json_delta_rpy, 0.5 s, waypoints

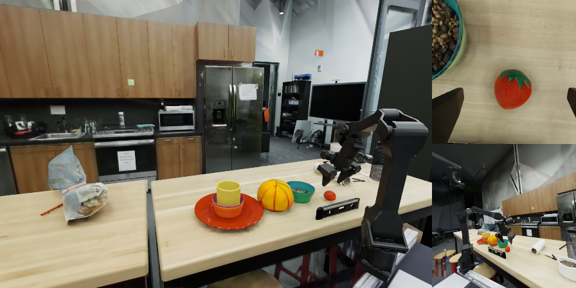R 240 -219 81, 32 -5 -95, -22 -98 -2, 85. Camera -121 651 444, 78 -58 -24, -60 -80 0

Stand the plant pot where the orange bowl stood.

{"arm": {"position": {"x": -17.0, "y": -138.7, "z": 9.2}, "rotation": {"roll": -4.4, "pitch": -8.7, "yaw": -22.9}, "grip": 1.00}}
